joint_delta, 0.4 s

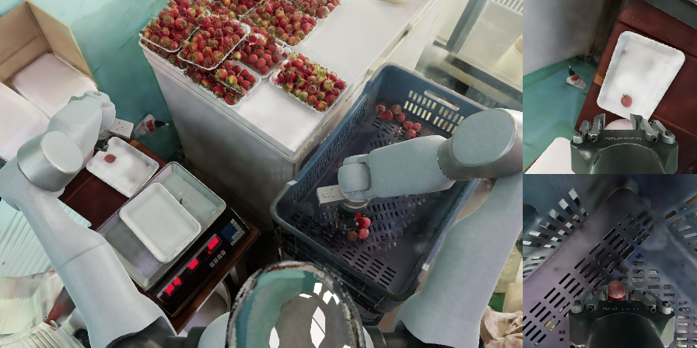R joints -121 -73 51 113 71 -23 -22, 364 -180 145, -1 -1 -100, 99 13 -1, 29. L joints 137 55 -41 -61 -36 -2 35, 639 513 153, 29 23 -93, -94 24 -23, 43. Camera -30 22 1277, 44 2 -90, 0 -100 -2

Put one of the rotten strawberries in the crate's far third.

R614515507529506500411499 L500500500500500500500501
